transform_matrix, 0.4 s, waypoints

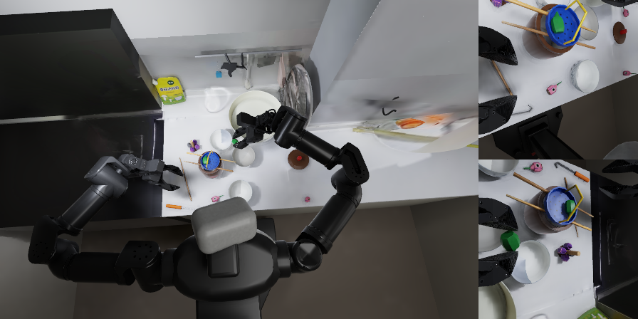R 486 -49 166, 1 62 -78, 100 -3 -1, 32. L 321 206 158, -17 -60 -79, -97 24 2, 48. Camera 77 -49 1219, 29 -1 -96, -7 -100 -1
right matrix: 0.029 1.000 0.012 0.486 0.780 -0.030 0.625 -0.049 0.625 -0.009 -0.781 0.166; gripper: 0.032
left matrix: -0.180 -0.970 -0.166 0.321 -0.765 0.244 -0.597 0.206 0.619 0.019 -0.785 0.158; gripper: 0.048

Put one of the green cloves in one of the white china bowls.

right matrix: 0.003 1.000 0.005 0.454 0.807 -0.005 0.591 -0.068 0.591 0.002 -0.807 0.100; gripper: 0.018
left matrix: -0.267 -0.948 -0.173 0.400 -0.788 0.318 -0.528 0.126 0.555 -0.005 -0.832 0.184; gripper: 0.049
